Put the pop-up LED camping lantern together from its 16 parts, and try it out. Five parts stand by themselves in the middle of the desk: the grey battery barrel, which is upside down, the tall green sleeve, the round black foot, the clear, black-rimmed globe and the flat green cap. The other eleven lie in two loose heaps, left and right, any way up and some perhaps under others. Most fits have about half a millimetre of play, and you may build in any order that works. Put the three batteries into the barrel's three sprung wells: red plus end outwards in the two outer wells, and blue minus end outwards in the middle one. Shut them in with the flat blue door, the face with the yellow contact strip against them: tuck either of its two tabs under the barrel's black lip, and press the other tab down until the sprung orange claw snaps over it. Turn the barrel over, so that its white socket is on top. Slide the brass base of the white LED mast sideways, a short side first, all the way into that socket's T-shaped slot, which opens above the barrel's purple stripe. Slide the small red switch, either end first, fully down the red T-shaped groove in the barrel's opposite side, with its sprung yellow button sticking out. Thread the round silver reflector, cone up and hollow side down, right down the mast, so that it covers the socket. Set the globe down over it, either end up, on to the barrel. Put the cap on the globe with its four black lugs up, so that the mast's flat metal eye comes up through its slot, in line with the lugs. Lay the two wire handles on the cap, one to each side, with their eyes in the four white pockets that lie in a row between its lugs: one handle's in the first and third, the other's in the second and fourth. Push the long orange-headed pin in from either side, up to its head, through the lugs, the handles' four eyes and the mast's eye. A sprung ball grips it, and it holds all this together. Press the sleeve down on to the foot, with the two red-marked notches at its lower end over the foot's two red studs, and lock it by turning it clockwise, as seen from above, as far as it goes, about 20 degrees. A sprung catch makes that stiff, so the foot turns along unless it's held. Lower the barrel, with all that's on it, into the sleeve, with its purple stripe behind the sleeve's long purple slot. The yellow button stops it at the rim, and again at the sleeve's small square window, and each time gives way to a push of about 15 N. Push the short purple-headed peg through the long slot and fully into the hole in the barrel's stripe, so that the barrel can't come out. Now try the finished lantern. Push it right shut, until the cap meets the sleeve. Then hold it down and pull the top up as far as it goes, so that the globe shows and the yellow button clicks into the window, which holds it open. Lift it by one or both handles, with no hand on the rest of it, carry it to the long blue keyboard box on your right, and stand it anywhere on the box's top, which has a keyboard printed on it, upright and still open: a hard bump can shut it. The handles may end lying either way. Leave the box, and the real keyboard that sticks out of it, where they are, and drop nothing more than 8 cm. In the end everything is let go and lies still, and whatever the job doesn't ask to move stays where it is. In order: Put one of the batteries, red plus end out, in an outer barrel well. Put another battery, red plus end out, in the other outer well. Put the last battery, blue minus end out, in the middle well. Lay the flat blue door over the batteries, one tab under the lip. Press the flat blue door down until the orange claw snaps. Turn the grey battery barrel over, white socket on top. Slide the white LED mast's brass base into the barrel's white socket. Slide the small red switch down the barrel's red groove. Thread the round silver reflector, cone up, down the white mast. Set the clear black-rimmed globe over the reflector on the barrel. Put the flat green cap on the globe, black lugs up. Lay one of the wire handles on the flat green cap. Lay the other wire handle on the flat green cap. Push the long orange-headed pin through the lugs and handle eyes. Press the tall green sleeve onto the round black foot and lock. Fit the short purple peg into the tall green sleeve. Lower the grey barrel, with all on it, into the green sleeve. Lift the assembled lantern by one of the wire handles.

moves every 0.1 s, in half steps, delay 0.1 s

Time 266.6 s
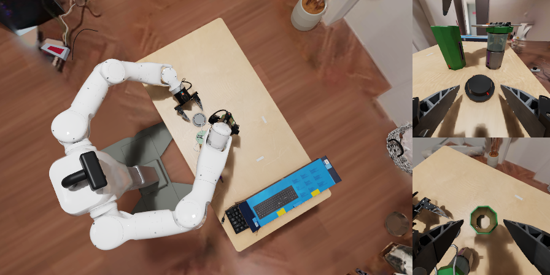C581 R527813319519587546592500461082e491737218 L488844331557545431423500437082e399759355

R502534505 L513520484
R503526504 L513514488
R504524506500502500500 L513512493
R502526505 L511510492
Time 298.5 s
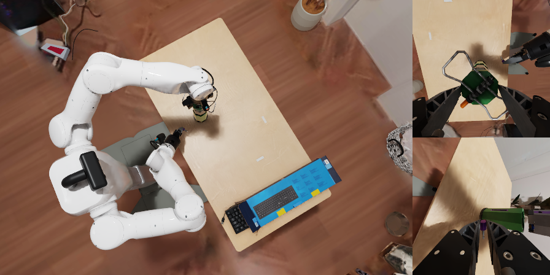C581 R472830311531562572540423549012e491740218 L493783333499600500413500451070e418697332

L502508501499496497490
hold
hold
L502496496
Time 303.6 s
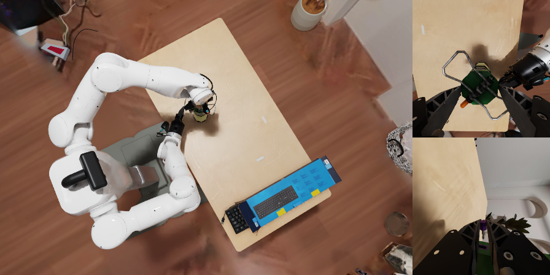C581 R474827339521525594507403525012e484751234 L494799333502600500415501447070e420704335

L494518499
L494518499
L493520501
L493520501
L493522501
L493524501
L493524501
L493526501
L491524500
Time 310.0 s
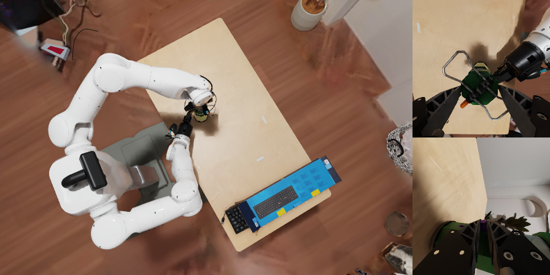C581 R484828337521525595506403524012e486749230 L493803333501600500415501447070e421706335

R505500498
R505500498
R505500498
R505500498
R505500498
R504500500
R504500500
R504500500
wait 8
R503500499500500500540
R503500499500500500540
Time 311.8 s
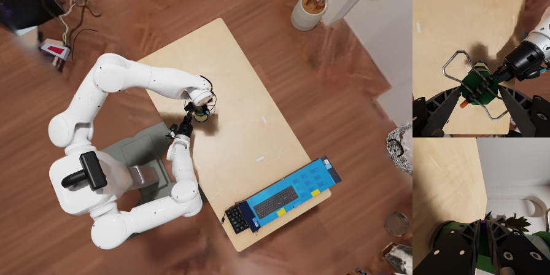C581 R484828337521525595506403524016e486749230 L493803333501600500415501447070e421706335

R498500499500500500540
R499496502501500498540
R478490482502500501530
R456486462501500503516
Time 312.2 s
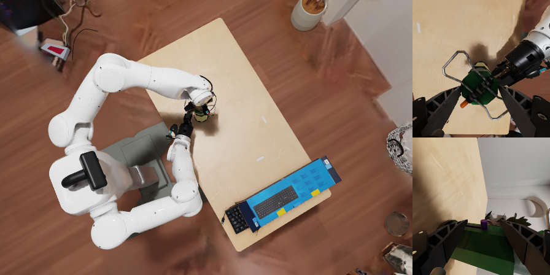C581 R484827336521525594505403524072e486749229 L493803333501600500415501447070e421706336

R443492458504502518500
R443498462506506532500
R453502470508508538500
R454500475510508538500
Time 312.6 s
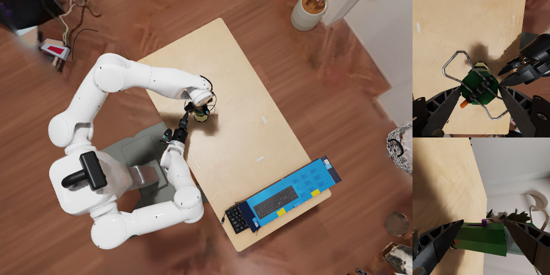C581 R478826328523525594519404521081e488750223 L493803333501600500415501447070e421706336

R461502476508508538500e504536455 L500502500
R463504475508508538500e503534454 L500506500
R471504477510508538500 L500510500
R475506479510508538500 L500514500
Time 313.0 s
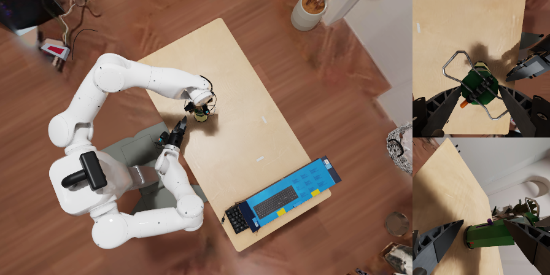C581 R472827323523525594544411513081e489756215 L493803333501600500415501447070e421706336

R486508479510508538500 L500518500
R488510479510508538500 L498520499
R497512479509508536500 L502514501
R499512479508508538500 L506510501
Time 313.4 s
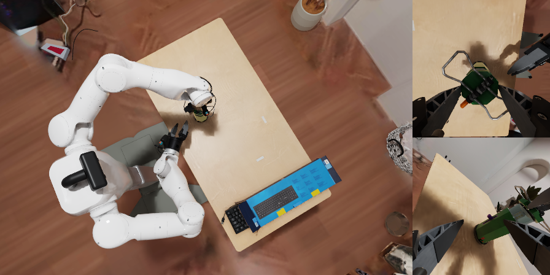C581 R472829318523525594566425504081e489760208 L492807333500600500415500447070e422708336

R506514483508508538500e494524459 L506514501
R512514486509508536500e491526460 L506516501
R519516489509510536500 L508516502
R519514494511510537500 L508516502
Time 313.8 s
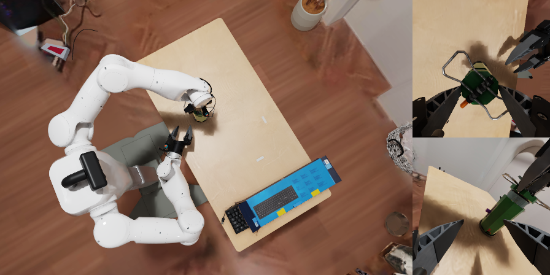C581 R475832315523526594583445495081e488764200 L492811333500600500415500447070e423710336

R521512499511510537500 L508516502
R526514502509510536500 L506516501
R530512508509508536500 L508512502
R531512509509508536500 L508510502
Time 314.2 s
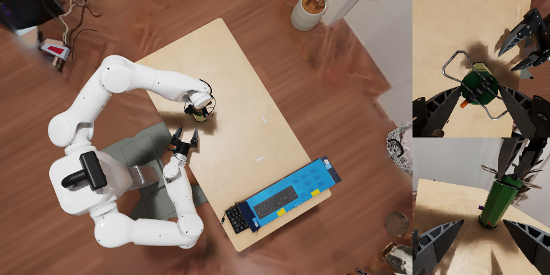C581 R481836314523526594594469486081e487766197 L492815333500600499415499447070e424712337

R532512512510510534500 L508506502
R528512512510510530500e488524492 L506504501
R515506510507506521500e490520493 L504502500
R507504513505502512500 L504502500
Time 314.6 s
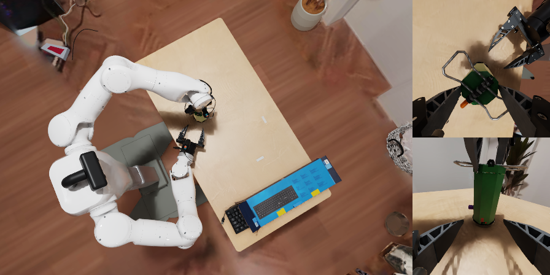C581 R488839315524527593597491478081e485769196 L493816333500600500415500447070e424712337

R504502518504500506500 L504502502
R498504521502500505500 L504502502
R494502521504500506500 L504502502
R493502519504498506500 L504504502
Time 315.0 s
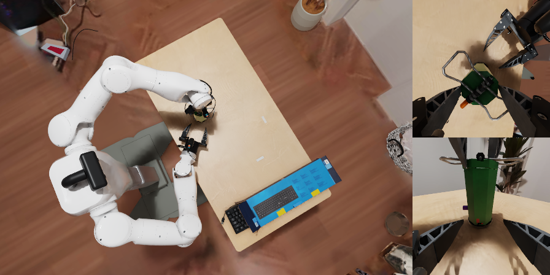C581 R491840318525527593597495476082e485771197 L493816333500600500415500447070e424713337

R494502517 L504504502
R496500518503500504500 L504504502
R492500516 L504504502
R487498512 L504504502
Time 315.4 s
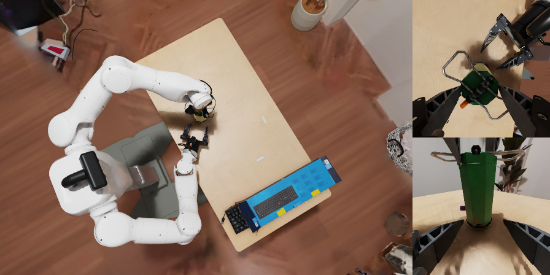C581 R493841320524527593597498475082e484772198 L493816333500600500415500447070e424713337

R487496507 L504504502
R486496506 L504504502
R487496507 L504504502
R487496507 L504504502
R490496506 L504504502
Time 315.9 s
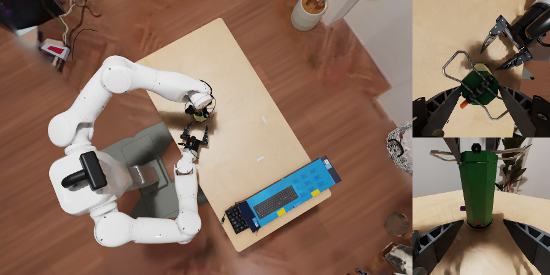C581 R492841320524527593597498475082e484772199 L493816333500600499415500447070e424713337

R492498503 L504504502
R495498502 L504504502
L504504502
L504504502
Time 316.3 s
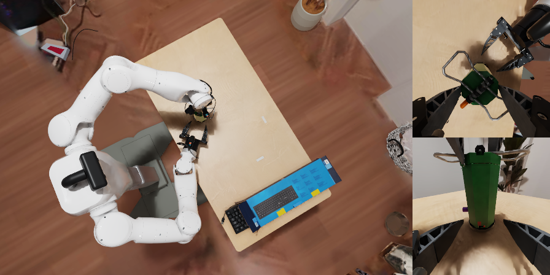C581 R491841321524527593597499476082e484773200 L493816333500600499415500447070e424713337

L504504502
L504504502
L504504502
R503506517 L504504502
R505512534502498501500 L504504502
R508514542 L504504502
R510514534 L504504502
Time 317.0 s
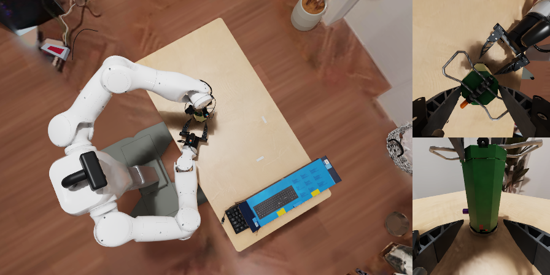C581 R491842325522526594597499477082e483774203 L493816333500600499415500447070e424713337

R506508523 L504504502
R506508519 L504504502
R507510517 L504504502
R505510516 L504504502
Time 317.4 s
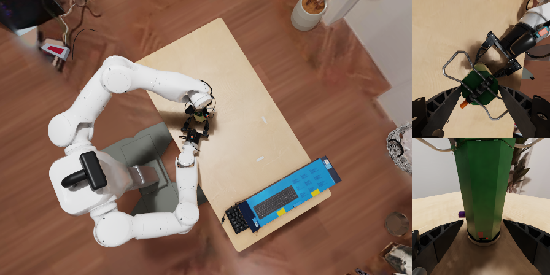C581 R493844331522525594597499477082e482776208 L493816333500600499415500447070e424713337

R504508509 L504504502
R504506509 L504504502
R504506511 L504504502
R504506513 L504504502
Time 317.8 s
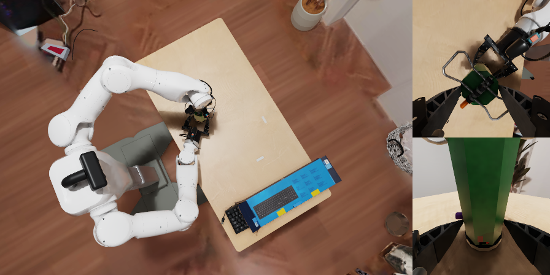C581 R493845333523525594597499477082e481777211 L493816333500600499415500447070e424713337

R504506511 L504504502
R503506504 L504504502
R503504499 L504504502
L504504502
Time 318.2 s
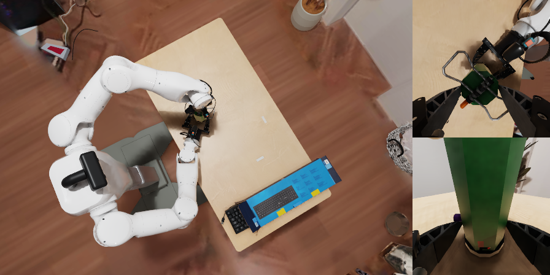C581 R493845335522525594597499477082e480777212 L493816333500600499415500447070e424713337

L504504502
L504504502
L504504502
L504504502
L504504502
L504504502
L504504502
L504504502
L504504502
L504504502
R500500500499500502472 L504504502
R500500500499500502472 L504504502
R500500500500500500482 L504504502
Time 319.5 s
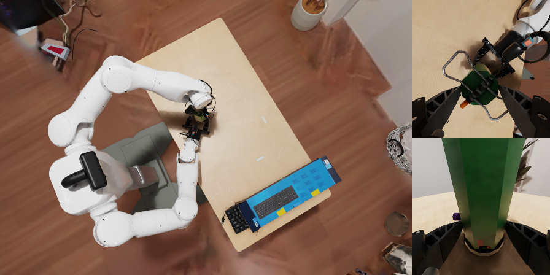C581 R494846335523526594597500477070e480778212 L493816333500600499415500447070e424713337

R497500501500500500487 L504504502
R497498501500500500487 L504504502
R497498501502500501487 L504504502
L504504502
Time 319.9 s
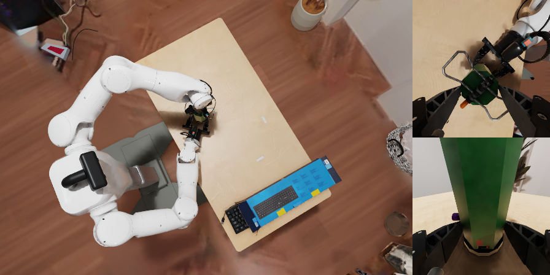C581 R494846335523526594597500476068e480778212 L493816333500600499415500447070e424713337

L504504502
L504504502
L504504502
L504504502
L504504502
L504504502
L504504502
L504504502
L503504504
L503504504
L504504502
L504504502
R500502500 L503496504
L503490504
R500506500 L504482502
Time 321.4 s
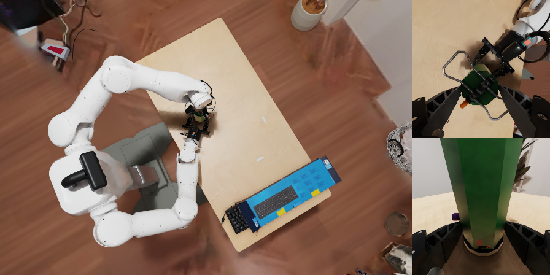C581 R494846335523526594597501477068e480778212 L493816333500600499415500447070e424712337

R503508499 L505472503
R505508498 L507464504
R511508496 L513454502
R513512493 L515452501
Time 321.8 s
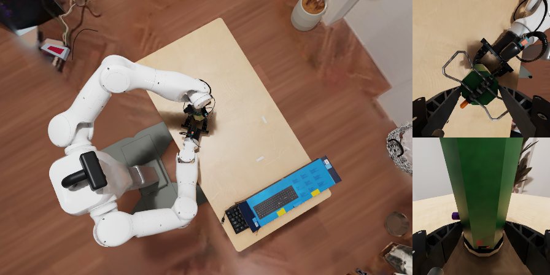C581 R492845336521524595598502478068e480778213 L491814333498600500415499447070e424711337

R513512493 L515454501
R510510494 L514456503
R507508495 L514458503
R506506496 L514460503
